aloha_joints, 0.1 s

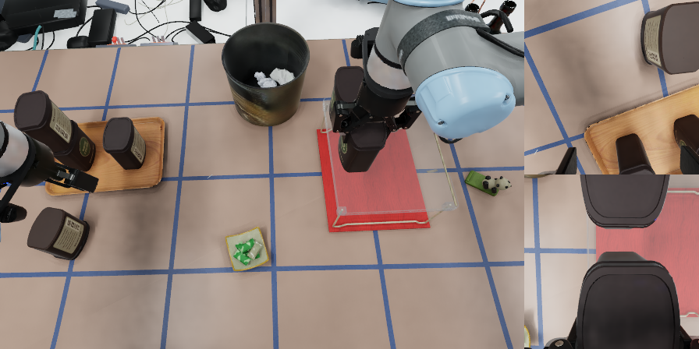R joints 97 -84 96 -103 -90 5, 513 -177 252, 0 0 -100, 2 -100 0, 71. L joints -70 -77 -121 -61 87 217, 449 382 225, 18 0 -98, 29 95 6, 87. Camera 183 1 804, 42 3 -91, -1 -100 -4
[-1.222, -1.337, -2.117, -1.067, 1.524, 3.783, 0.99, 1.686, -1.466, 1.670, -1.792, -1.579, 0.091, 0.81]

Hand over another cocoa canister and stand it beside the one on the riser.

[-1.019, -1.410, -2.184, -1.058, 1.574, 3.914, 1.00, 1.686, -1.466, 1.670, -1.792, -1.579, 0.091, 0.35]
